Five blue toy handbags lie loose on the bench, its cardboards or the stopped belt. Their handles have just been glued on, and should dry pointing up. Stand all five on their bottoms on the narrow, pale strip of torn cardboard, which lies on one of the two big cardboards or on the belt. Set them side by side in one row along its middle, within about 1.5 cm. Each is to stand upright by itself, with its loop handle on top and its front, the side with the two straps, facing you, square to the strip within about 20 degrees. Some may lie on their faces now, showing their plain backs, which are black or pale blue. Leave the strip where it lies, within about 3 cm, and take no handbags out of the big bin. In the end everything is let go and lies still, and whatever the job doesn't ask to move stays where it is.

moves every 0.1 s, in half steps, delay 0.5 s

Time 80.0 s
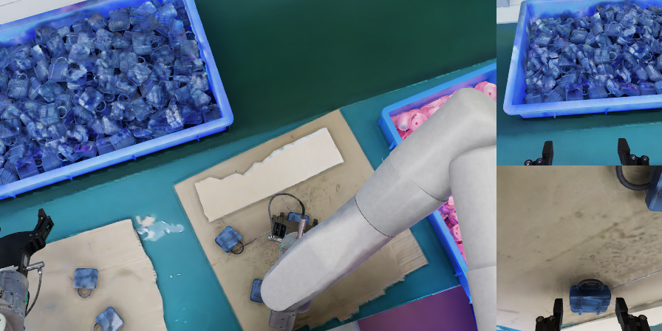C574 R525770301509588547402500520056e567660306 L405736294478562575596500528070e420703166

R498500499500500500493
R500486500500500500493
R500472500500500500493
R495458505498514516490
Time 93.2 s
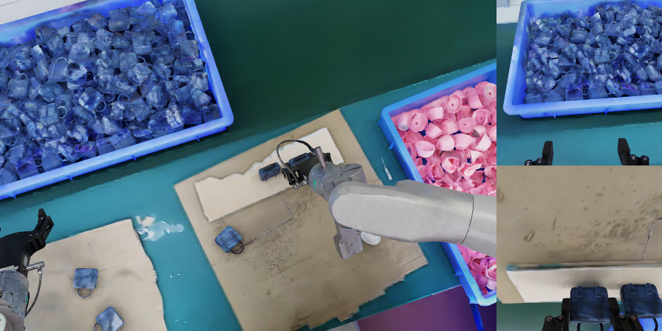C574 R526765329480588543409500458040e614696279 L405736294478562575596500528070e420703166

R500500500500500500490
R500500500500500500504
hold
R500500500500500500490
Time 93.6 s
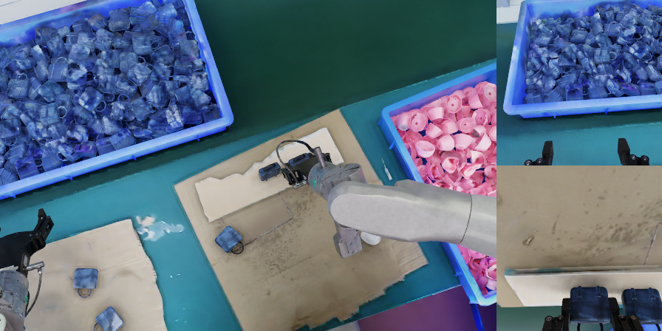C574 R526766329480588544409500458040e614697279 L405736294478562575596500528070e420703166

hold
R500500500500500500514
R500500500500500500506
R503490497
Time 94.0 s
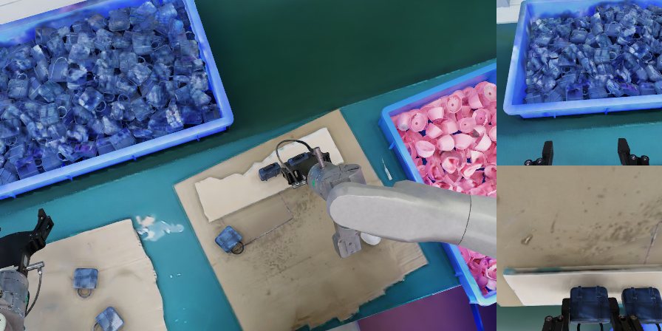C574 R526766329480588544409500459040e614697279 L405736294478562575596500528070e420703166

R504478493
R497452479499498502500
R488434466501496504500
R452444446501486511500
